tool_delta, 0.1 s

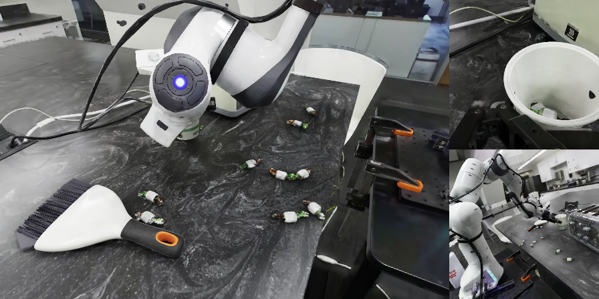R -104 307 588, -15 53 83, 98 -1 18, 77. Camera 385, 0 59 81, 100 0 0

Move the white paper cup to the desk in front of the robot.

R489548468493503505501
